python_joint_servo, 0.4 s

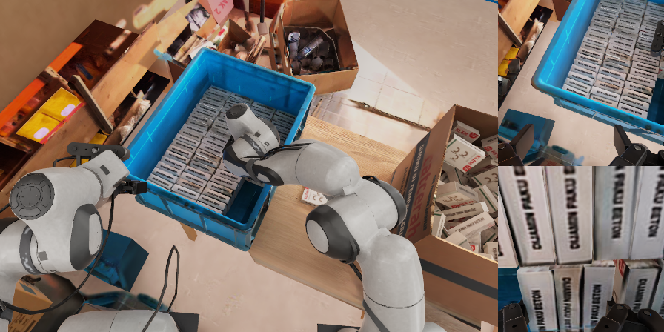R joints 21 45 14 -85 -24 116 -24, 587 5 55, -5 -26 -96, 93 -36 5, 73. L joints 5 -64 7 -161 2 125 8, 348 364 391, 47 0 -88, -1 -100 -1, 88. Camera 21 27 1152, 47 2 -88, 7 -100 1
right.servo_j([0.366, 0.781, 0.240, -1.486, -0.414, 2.026, -0.426])
right.gripper.move(0.073)
left.servo_j([0.079, -1.113, 0.116, -2.810, 0.043, 2.184, 0.137])
left.gripper.move(0.088)

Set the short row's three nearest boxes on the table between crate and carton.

right.servo_j([0.362, 0.633, 0.269, -1.475, -0.379, 1.886, -0.454])
right.gripper.move(0.033)
